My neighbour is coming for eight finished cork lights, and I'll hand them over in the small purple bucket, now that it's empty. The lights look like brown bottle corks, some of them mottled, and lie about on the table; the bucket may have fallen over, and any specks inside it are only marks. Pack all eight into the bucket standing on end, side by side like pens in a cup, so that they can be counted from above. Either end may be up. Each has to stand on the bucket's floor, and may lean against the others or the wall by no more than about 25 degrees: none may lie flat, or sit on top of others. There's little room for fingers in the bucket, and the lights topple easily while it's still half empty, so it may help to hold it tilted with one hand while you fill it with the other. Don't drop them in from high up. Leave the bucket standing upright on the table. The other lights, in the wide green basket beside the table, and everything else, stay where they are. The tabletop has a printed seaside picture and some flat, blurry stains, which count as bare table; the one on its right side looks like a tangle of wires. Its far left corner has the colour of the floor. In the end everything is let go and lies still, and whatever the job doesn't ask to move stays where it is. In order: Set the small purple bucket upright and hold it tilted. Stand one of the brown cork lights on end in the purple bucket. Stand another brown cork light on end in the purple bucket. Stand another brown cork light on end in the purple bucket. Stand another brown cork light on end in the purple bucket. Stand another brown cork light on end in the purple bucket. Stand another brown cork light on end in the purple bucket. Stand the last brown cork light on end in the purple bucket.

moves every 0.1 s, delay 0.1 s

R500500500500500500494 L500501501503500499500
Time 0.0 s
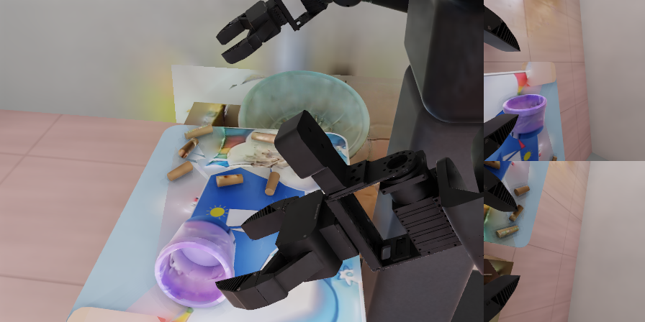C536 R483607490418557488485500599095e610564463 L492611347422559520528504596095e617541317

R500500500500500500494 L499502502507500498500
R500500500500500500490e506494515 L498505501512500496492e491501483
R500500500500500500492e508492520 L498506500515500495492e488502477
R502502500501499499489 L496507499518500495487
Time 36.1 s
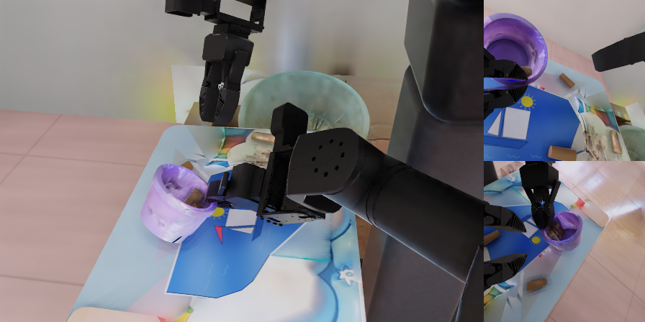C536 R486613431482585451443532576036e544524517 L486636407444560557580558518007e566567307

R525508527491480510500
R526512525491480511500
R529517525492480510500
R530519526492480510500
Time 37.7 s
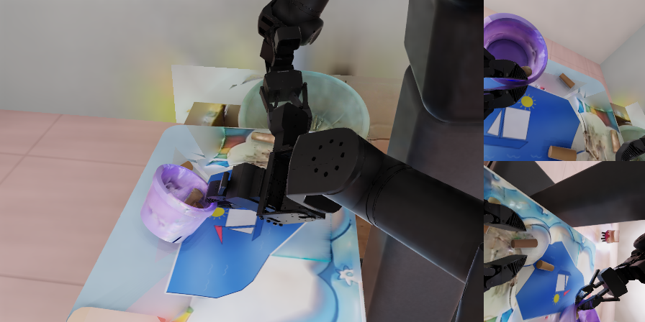C536 R525638457515552416401500483040e557543511 L486636407444560557580558518007e566567307

R498499499
R498499499
R498499499
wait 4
R501506496
R501512493
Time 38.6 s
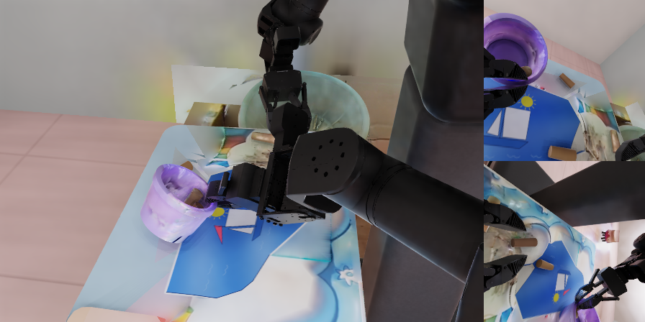C536 R525638456514552416401500483040e557544510 L486636407444560557580558518007e566567307

R504516491
R504517492
R504515493500500500494
R503513495500500500494
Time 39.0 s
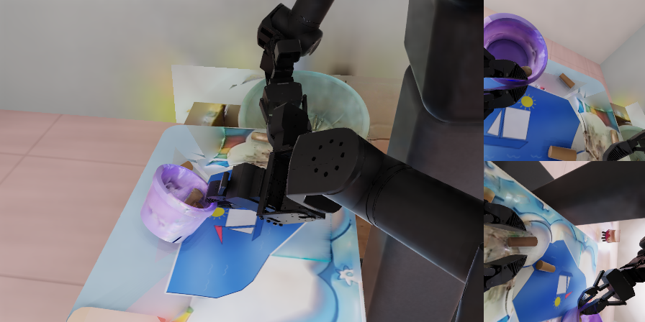C536 R525644452514552415401499483039e555549505 L486636407444560557580558518007e566567307

R502508499501500499470
R501503501501500499473
R501501501500500500480
R502501502500500500492
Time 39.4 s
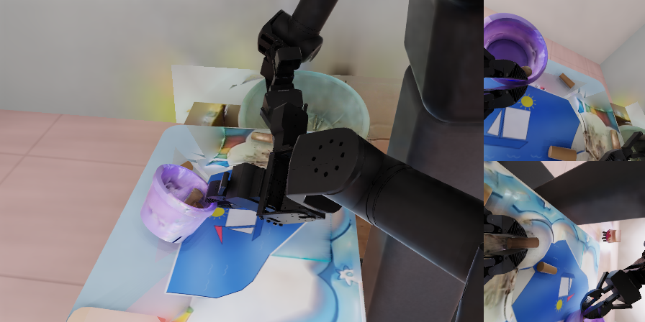C536 R525646451514552416401500483018e555551502 L486636407444560557580558518007e566567307

R502501501500500500492
R501500500500500500492
R501500500
hold
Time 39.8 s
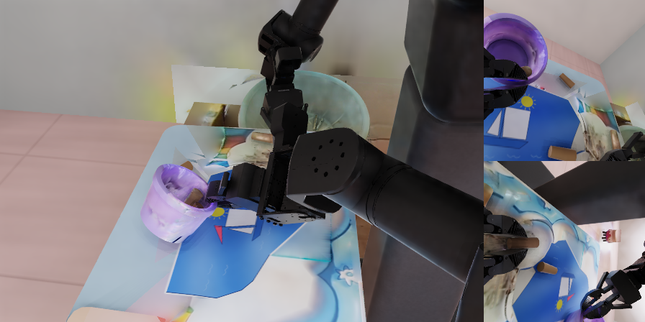C536 R526646451514552416401499483018e555551503 L486636407444560557580558518007e566567307

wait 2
R500491501
R500482501
R491470498501506498490
R483464493502512495490
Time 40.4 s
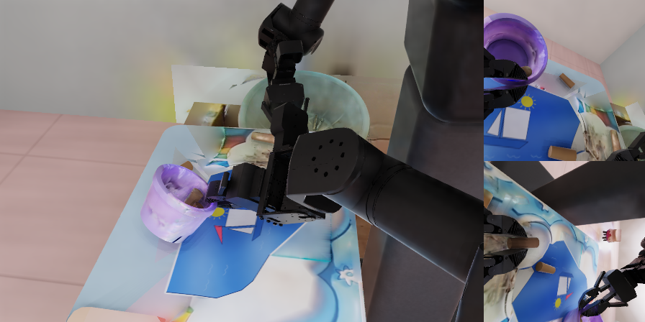C536 R525642452513553416401501486018e557545509 L486636407444560557580558518007e566567307

R477462490502518494490
R473464487503521493490
R475467487503521492490
R474467486503521492490
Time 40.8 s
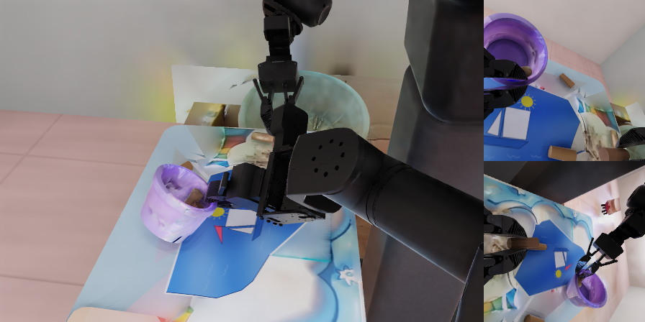C536 R516631451497557418401510511018e563530520 L486636407444560557580558518007e566567307

R475471485504521491490
R475472484504521491490
R477474482503520491490
R478476482503520490490
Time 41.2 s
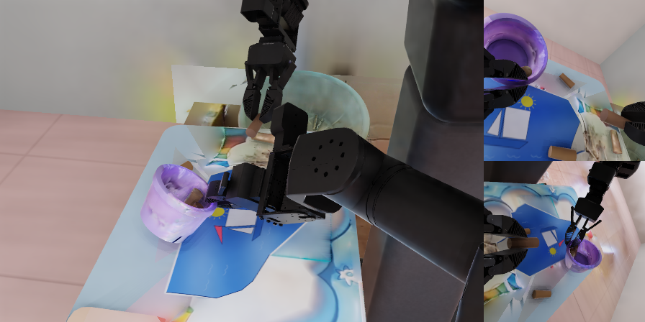C536 R505620446477566428415523547018e567519525 L486636407444560557580558518007e566567307

R479479480503520489490
R479481479503519489490
R480483476502518489490
R480484475502518489490
